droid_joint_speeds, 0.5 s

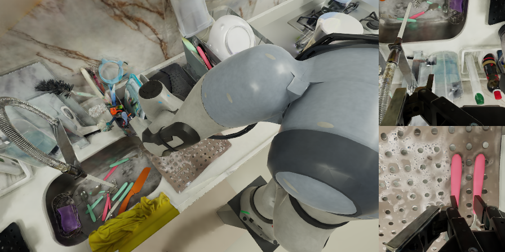R joints 34 7 -14 -142 0 150 108, 451 -147 273, 2 -2 -100, 100 4 2, 29. L joints 5 -63 5 -159 2 125 9, 346 352 594, 48 2 -88, 2 100 3, 88. Camera 131 -47 1014, 36 -26 -90, -58 -81 0

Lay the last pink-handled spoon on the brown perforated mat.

[0.04, 0.29, 0.24, 0.22, 0.27, 0.22, -0.09, 0.67, 0.00, 0.00, 0.00, 0.00, 0.00, 0.00, 0.00, 0.00]
